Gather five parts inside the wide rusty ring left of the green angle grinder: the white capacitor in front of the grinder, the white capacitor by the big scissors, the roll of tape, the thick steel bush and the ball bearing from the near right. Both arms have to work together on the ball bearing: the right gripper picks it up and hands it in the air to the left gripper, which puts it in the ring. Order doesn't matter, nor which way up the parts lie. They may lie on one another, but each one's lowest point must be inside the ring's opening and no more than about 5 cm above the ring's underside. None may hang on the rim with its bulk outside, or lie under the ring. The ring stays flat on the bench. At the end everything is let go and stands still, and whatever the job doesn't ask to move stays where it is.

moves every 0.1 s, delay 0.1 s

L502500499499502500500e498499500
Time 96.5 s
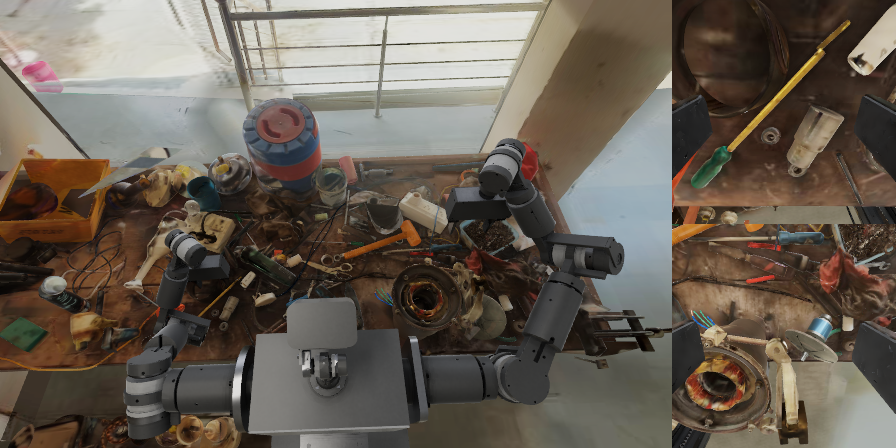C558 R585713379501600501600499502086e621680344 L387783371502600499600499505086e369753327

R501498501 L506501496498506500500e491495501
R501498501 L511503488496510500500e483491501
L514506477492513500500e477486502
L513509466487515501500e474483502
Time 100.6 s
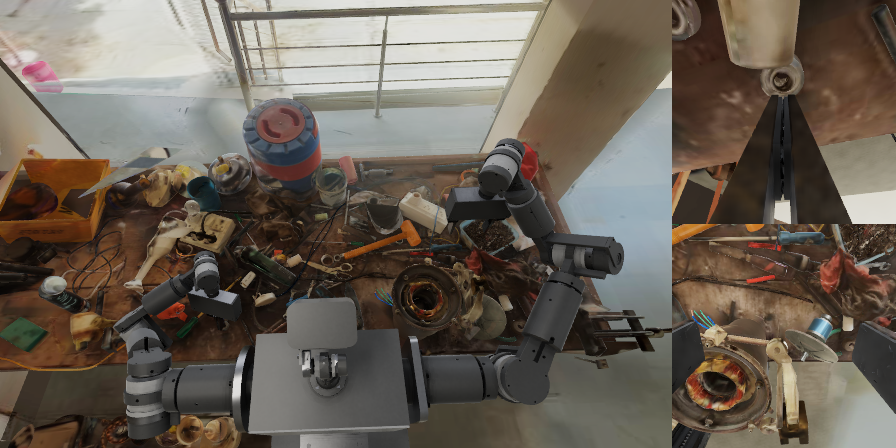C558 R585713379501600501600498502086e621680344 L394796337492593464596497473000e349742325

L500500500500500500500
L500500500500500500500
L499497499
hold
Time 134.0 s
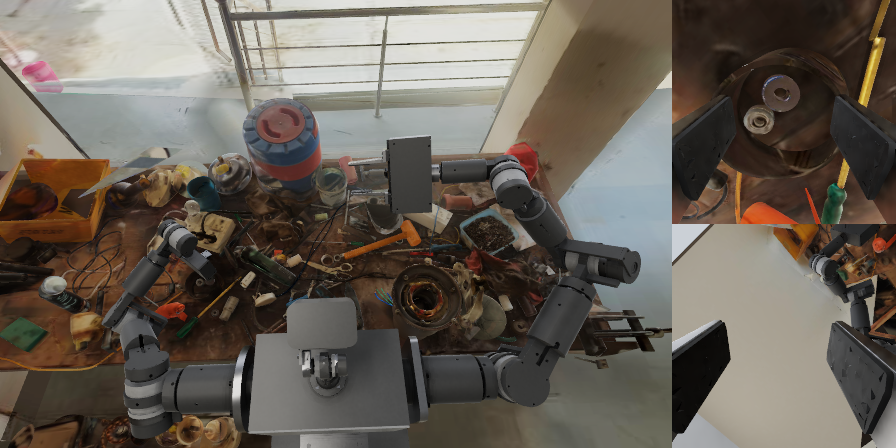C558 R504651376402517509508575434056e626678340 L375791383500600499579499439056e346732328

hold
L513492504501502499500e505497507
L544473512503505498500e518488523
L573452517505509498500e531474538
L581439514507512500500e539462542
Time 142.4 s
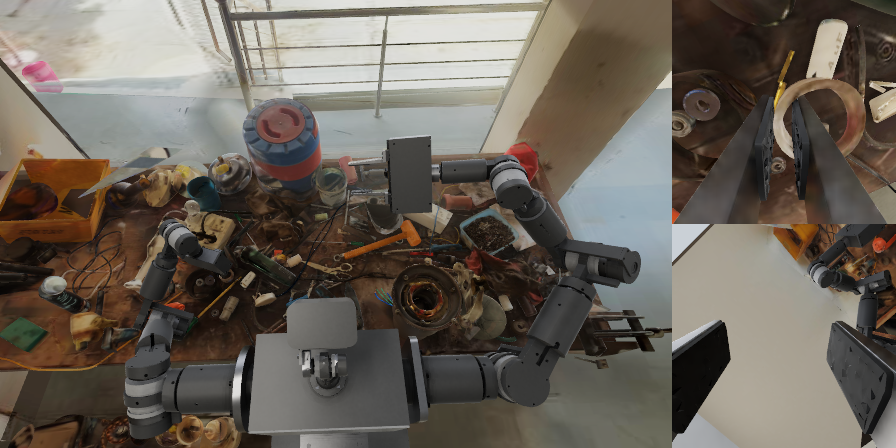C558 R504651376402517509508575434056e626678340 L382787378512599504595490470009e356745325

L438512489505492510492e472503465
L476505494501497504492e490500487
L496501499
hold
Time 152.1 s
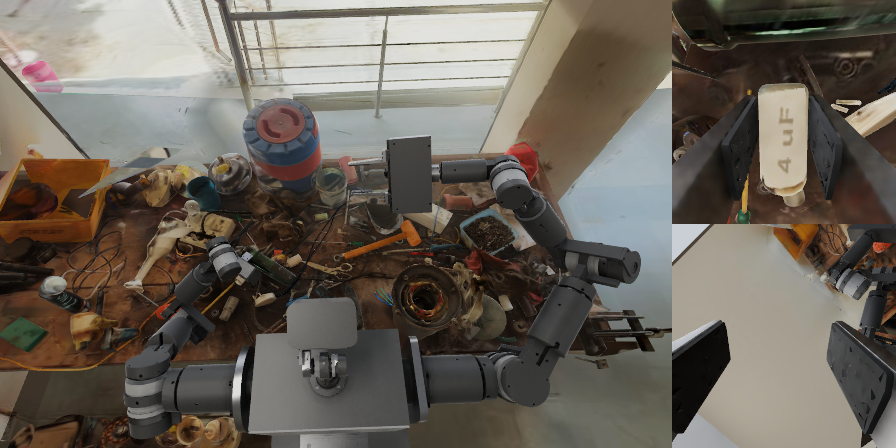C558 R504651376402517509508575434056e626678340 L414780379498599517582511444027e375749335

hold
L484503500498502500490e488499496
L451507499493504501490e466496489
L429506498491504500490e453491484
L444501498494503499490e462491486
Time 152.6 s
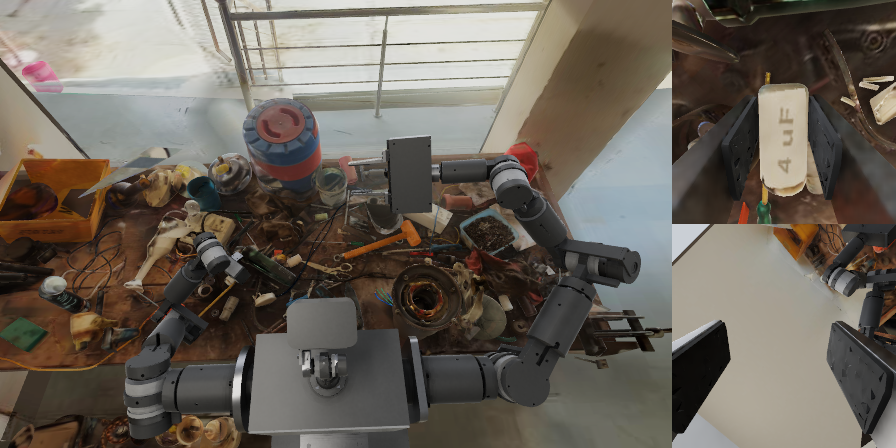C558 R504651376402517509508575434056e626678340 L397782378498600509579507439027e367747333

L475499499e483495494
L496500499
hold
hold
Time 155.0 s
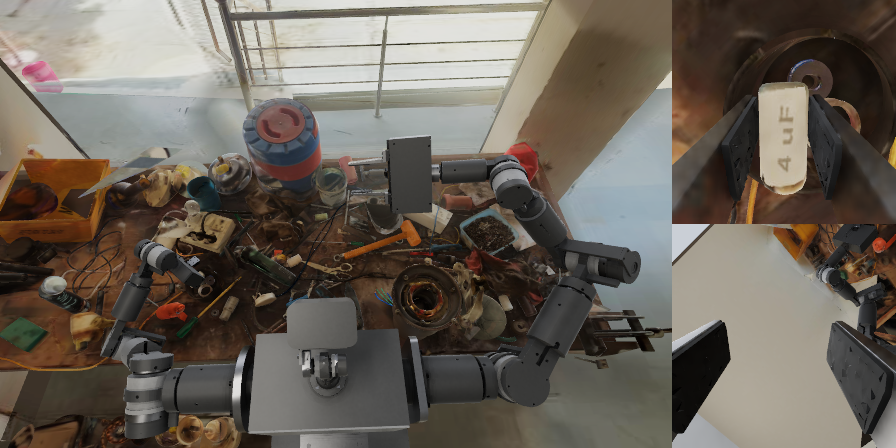C558 R504651376402517509508575434056e626678340 L367796383511598515578501437027e342745311

L498505501
L497507502
L498505502500500500514
L499501501500500500507
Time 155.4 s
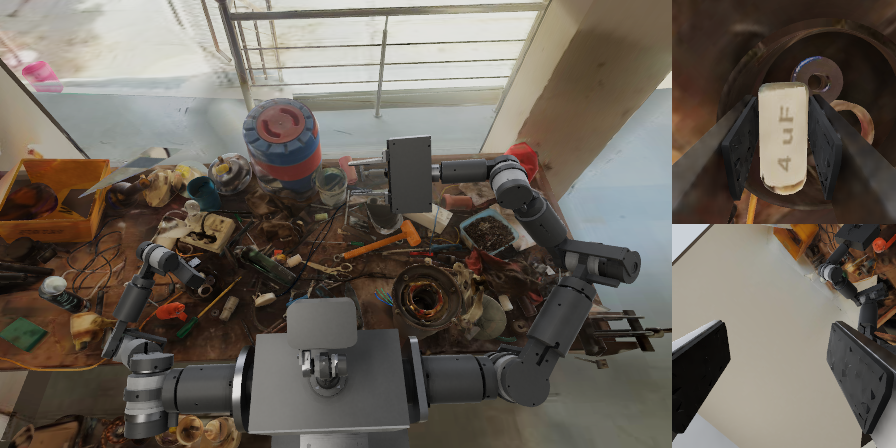C558 R504651376402517509508575434056e626678340 L366799383511598515578501437032e343746310

hold
hold
hold
hold
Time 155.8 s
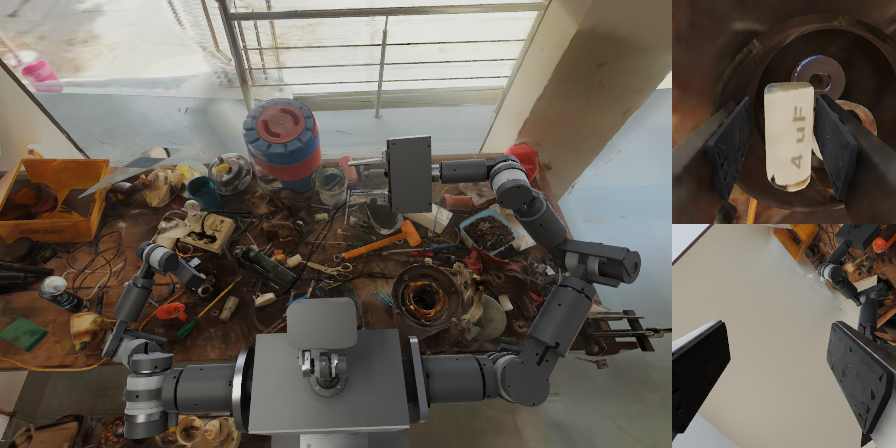C558 R504651376402517509508575434056e626678340 L366799383511598515578501437035e343746311

hold
L500494500
L501488500
L500488500
L499489499
L499488499
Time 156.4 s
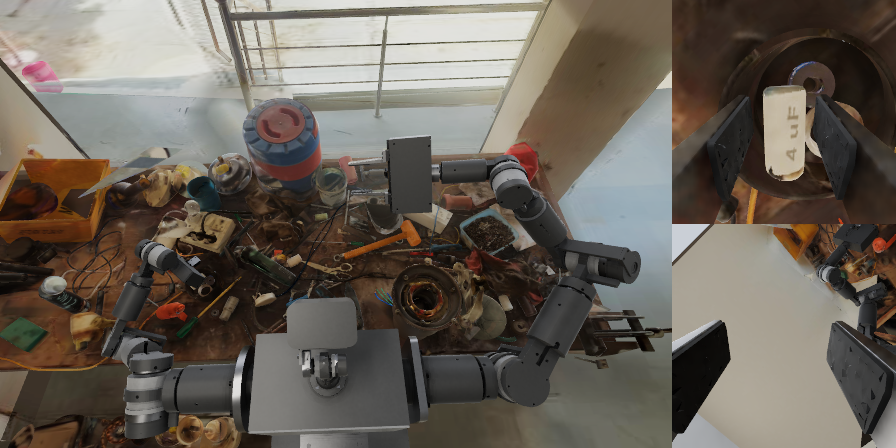C558 R504651376402517509508575434056e626678340 L367795383512598515578500437035e342744312

L499487499500500500508
L499486499500500500508
L499488499
L500494500
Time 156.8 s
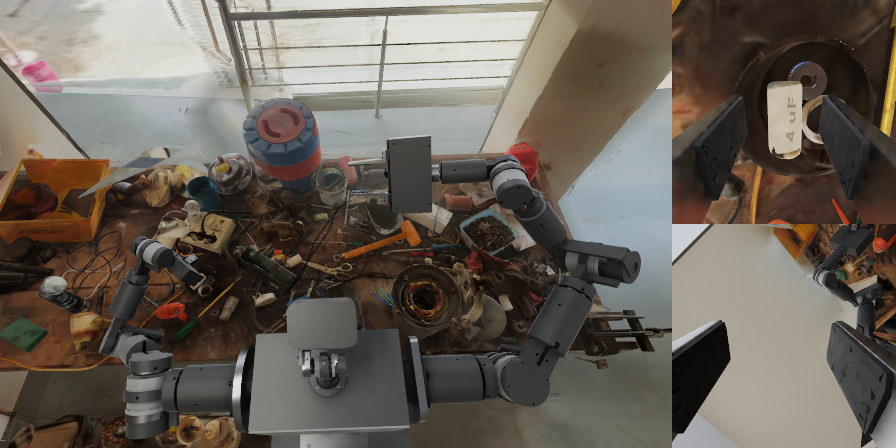C558 R504651376402517509508575434056e626678340 L367789383512598515578500437042e342743313

hold
hold
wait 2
L513495506501500497500e505501506
L546481522503500491500e518500524
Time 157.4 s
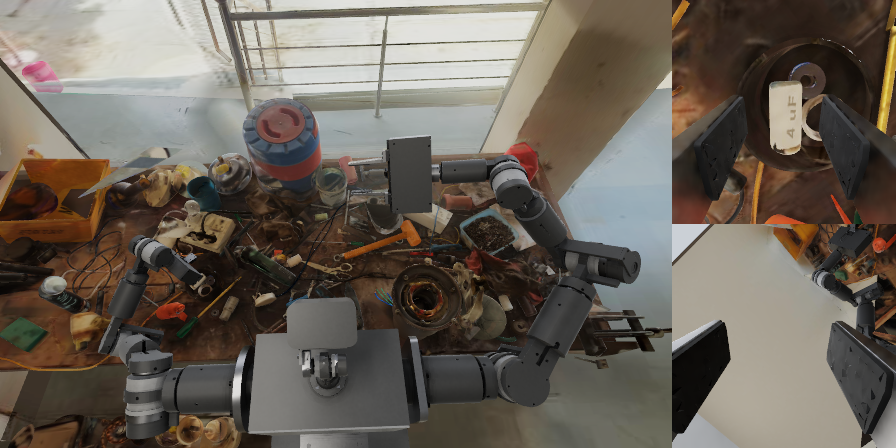C558 R504651376402517509508575434056e626678340 L368788384512598515578500438042e344742317

L581461536505501486500e534495543
L598444538506502485500e543486552
L593440529505504488500e543479548
L562456516504504493500e530482532
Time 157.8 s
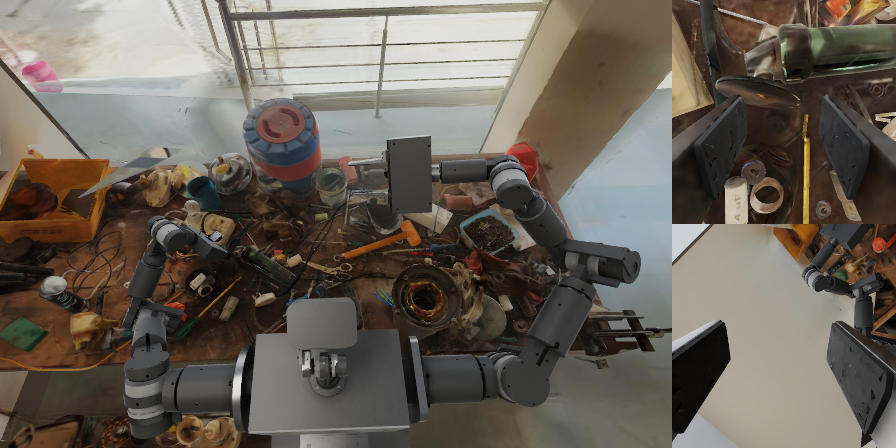C558 R504651376402517509508575434056e626678340 L405767399532592522576489436042e355739331

L523482505502502498500e511492512
L504496501
hold
hold
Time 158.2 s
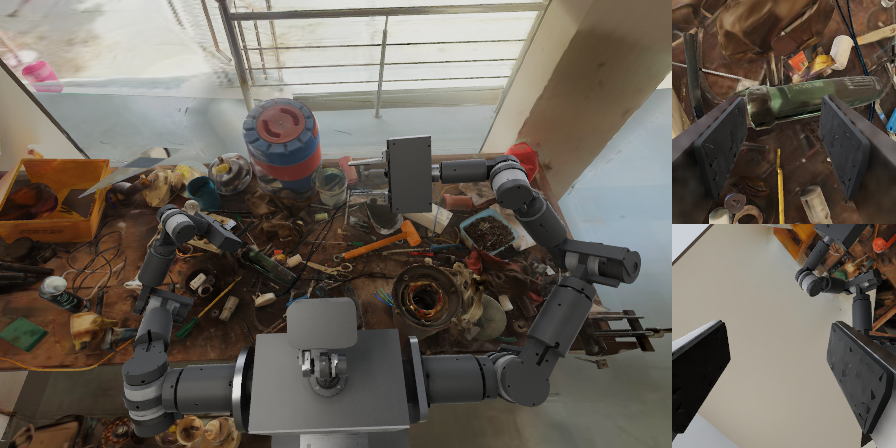C558 R504651376402517509508575434056e626678340 L412762401535591523574489434042e362735338

hold
L510507501499502501500e506501503
L536524504497507503500e523503511
L564541505496513506500e543503518
L580550501497517509500e557502520
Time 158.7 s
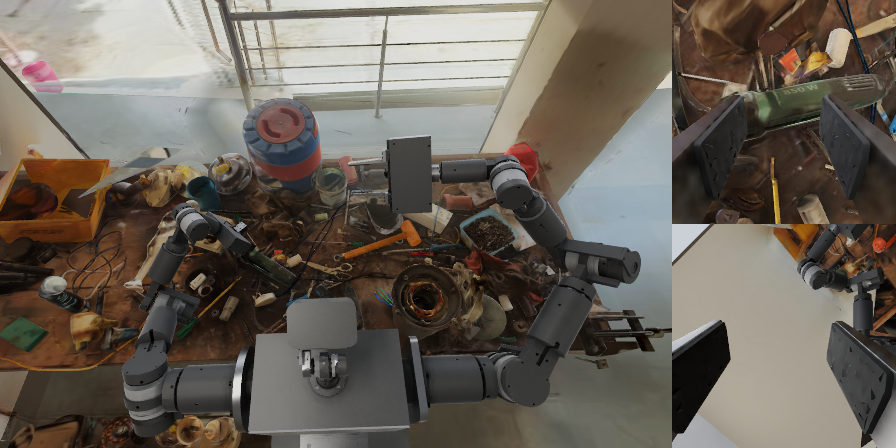C558 R504651376402517509508575434056e626678340 L425773402531594515567489427042e371736341

L580547498501519511500e560498517
L566536496503517511500e553495511
L541520497503511508500e535496506
L517506499502505503500e514498502
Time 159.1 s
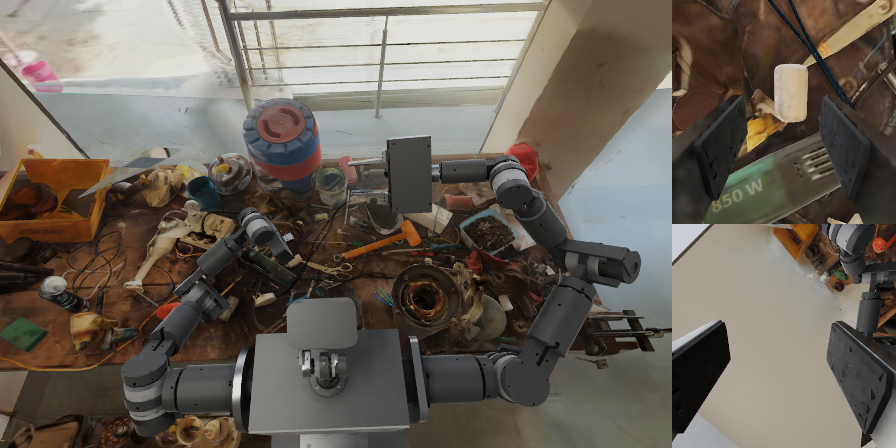C558 R504651376402517509508575434056e626678340 L453788401521597511549500413042e389735347

L503501500
hold
hold
hold
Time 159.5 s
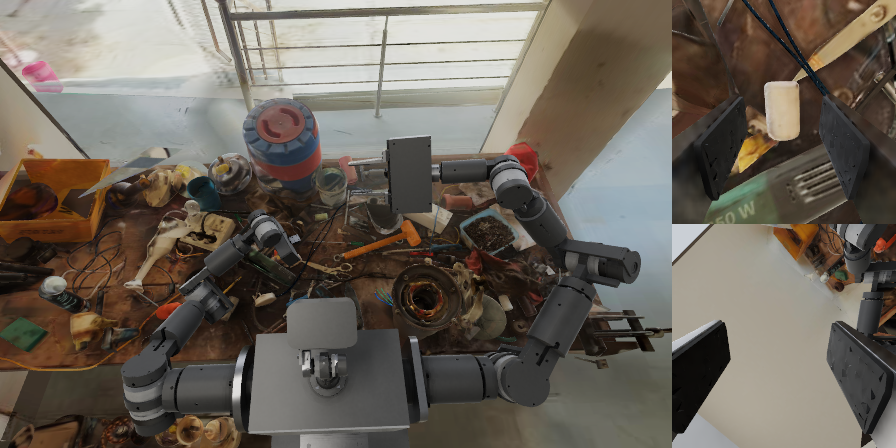C558 R504651376402517509508575434056e626678340 L454789401520597512548500412042e393734348

L501505502498498502500
L502511503497497505500
L504512503497497506500
L505512502497497505500
L503507502498498503500
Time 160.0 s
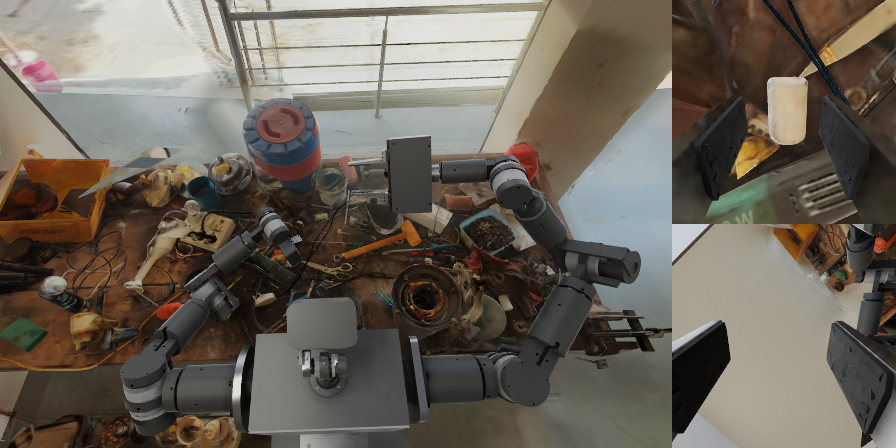C558 R504651376402517509508575434056e626678340 L453794402512599508552500415042e398732349

L501507501
L500512500
L500514499
L500514500
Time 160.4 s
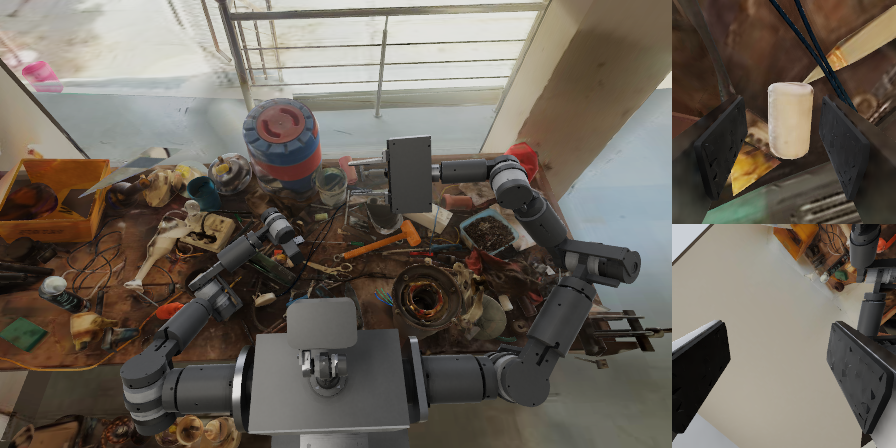C558 R504651376402517509508575434056e626678340 L454798403511599507553500415042e400732349

L500514500
L500510500
L500507500
L501506500
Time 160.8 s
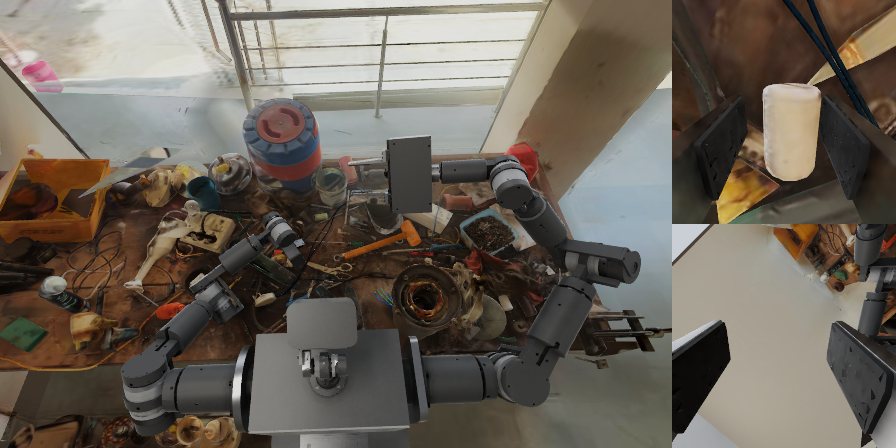C558 R504651376402517509508575434056e626678340 L454802403511599507553500415042e401734348

L500503500500500500460
L500501500500500500460
L500500500500500500469
L500500500500500500469
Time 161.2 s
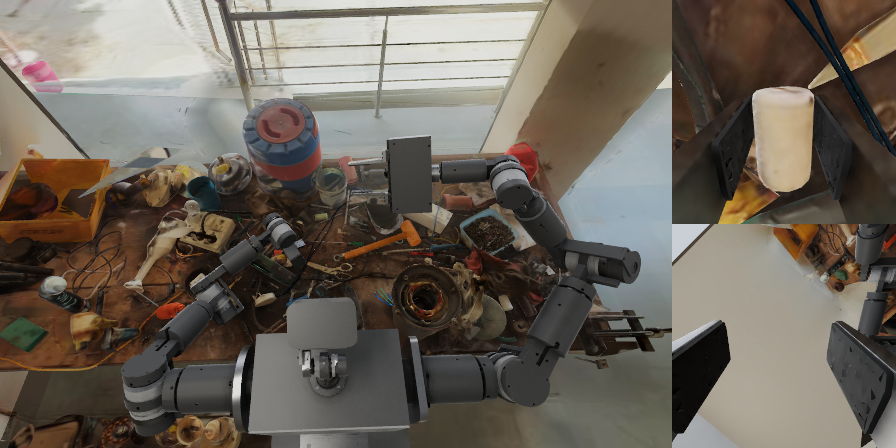C558 R504651376402517509508575434056e626678340 L454803403511599507553500415032e401734348

L500500500500500500469
L500494500
L500488500
L500486500
L500490500
L503490500500500499490
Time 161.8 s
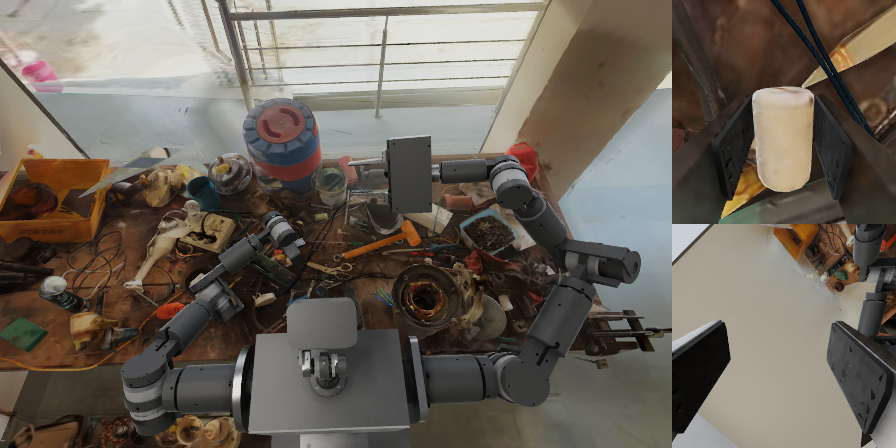C558 R504651376402517509508575434056e626678340 L454799403511599507553500415032e401733348

L506489500500500497490
L507487500500500497490
L506487499500500497490
L507487500500500497490
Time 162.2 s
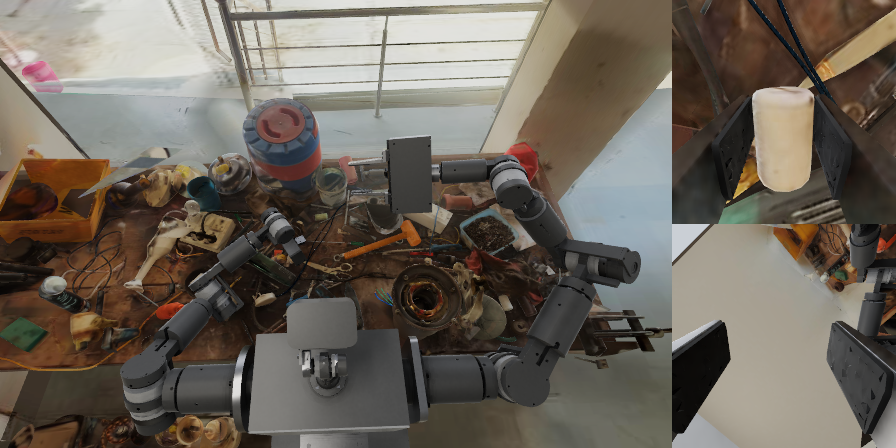C558 R504651376402517509508575434056e626678340 L457795403515599507553498415032e400732349

L507488500500500497490
L505490499
L502495500
hold
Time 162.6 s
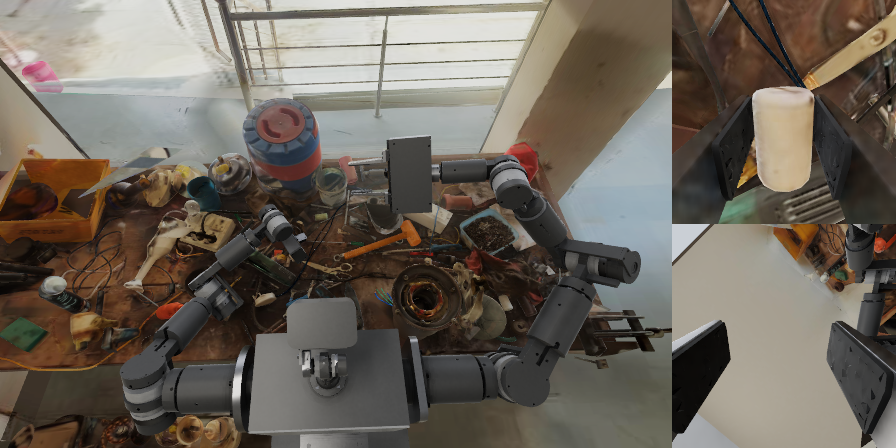C558 R504651376402517509508575434056e626678340 L459790403518598507553497415032e400731349

hold
hold
L497496500500499499490e496501500
L489484500499498497490e488502500
L478469500499496495490e479503499
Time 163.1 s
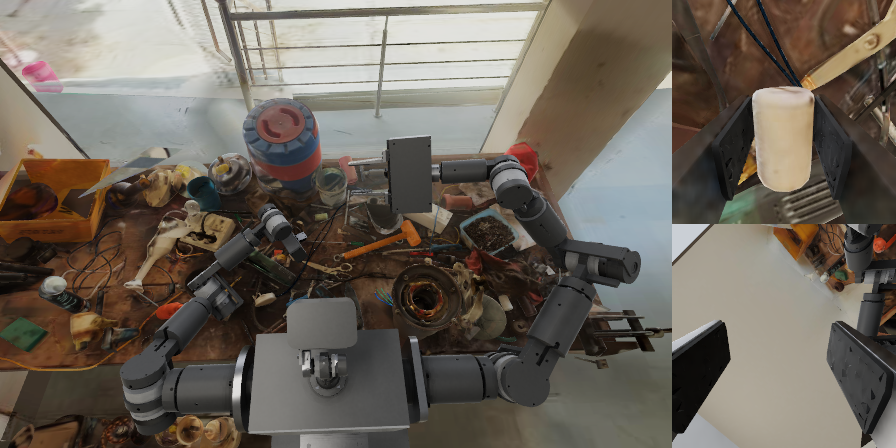C558 R504651376402517509508575434056e626678340 L458788402519598507553496416032e399731349

L466458500501493493490e471503498
L454450500502492493490e465503497
L447447499504492494490e465501496
L443449496506492495490e466500494
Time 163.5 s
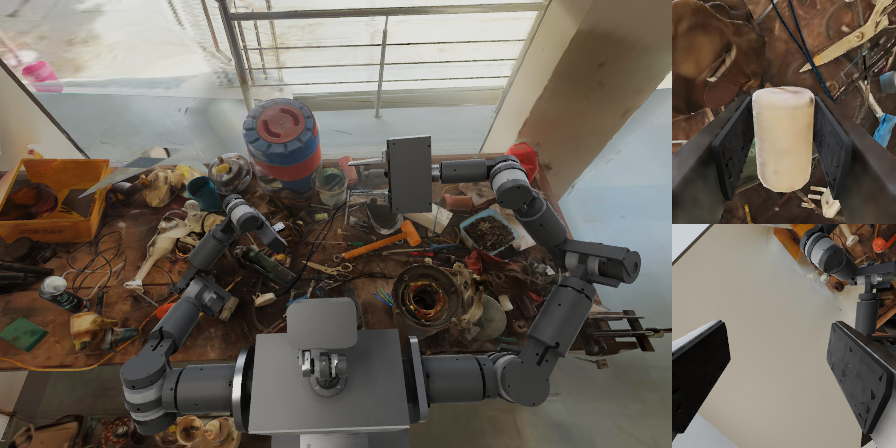C558 R504651376402517509508575434056e626678340 L439766402528595513562492422032e385732348

L446456494506493497490e470499494
L456467493505494499490e478498495
L474481495503496500490e487499497
L490493498e495500498
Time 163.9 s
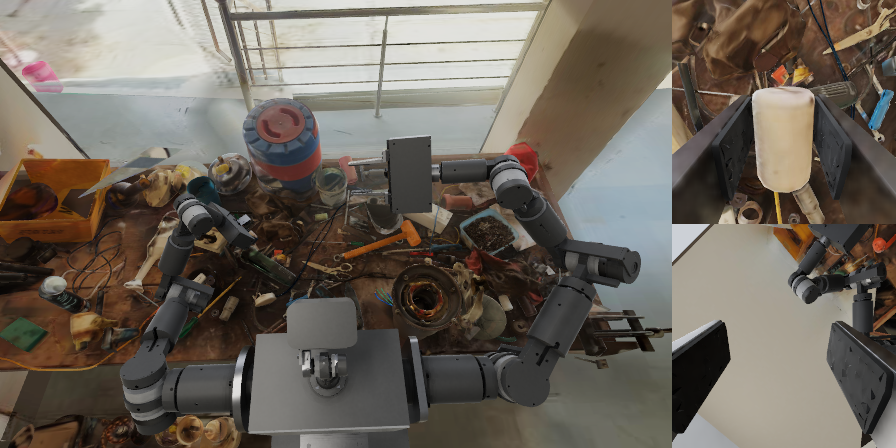C558 R504651376402517509508575434056e626678340 L420752399529593522569496427032e376731345

L498499500
hold
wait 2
L490510498499499501490e493506495
L462534491496497504490e476519483
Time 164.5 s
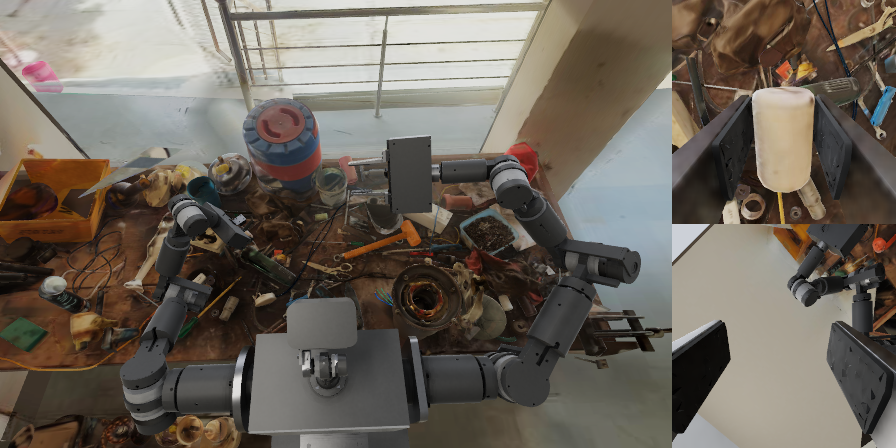C558 R504651376402517509508575434056e626678340 L419752399529593522569496428032e371734342

L431560480492494507490e459530467
L413571467490492511490e449531455
L410567457489493513490e449523450
L423551456490496513490e458513455
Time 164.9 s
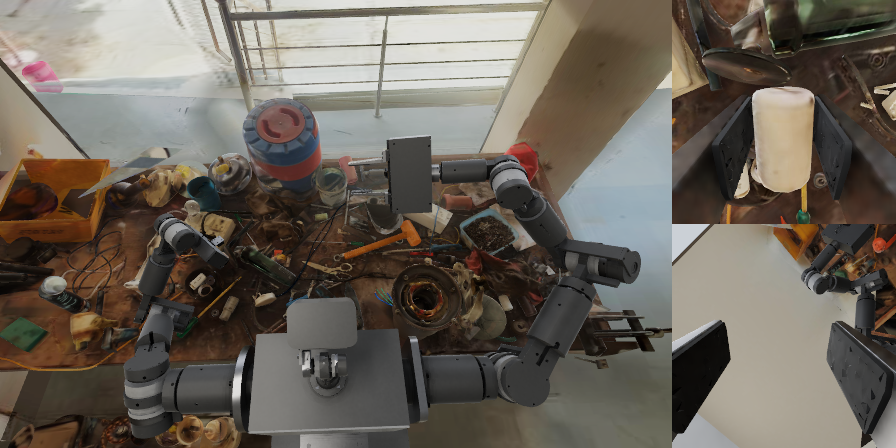C558 R504651376402517509508575434056e626678340 L386780385513599511576497435032e357742329

L451529470494498509490e474505470
L481511488498499503490e490502488
L496502497
hold
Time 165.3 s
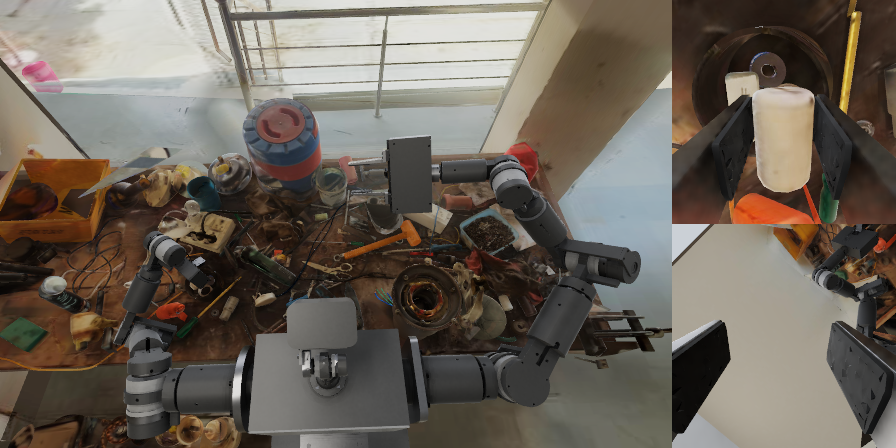C558 R504651376402517509508575434056e626678340 L373787377505600505577499436032e348745319

hold
hold
L501506501
L501512501
L500514500
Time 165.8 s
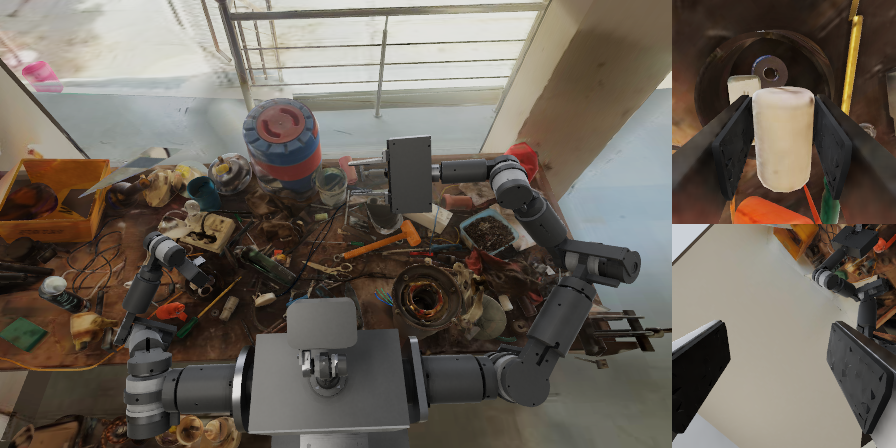C558 R504651376402517509508575434056e626678340 L373789377506600506577500437032e348746318

L500514500
L500514500
L500514500501500500490
L500515500
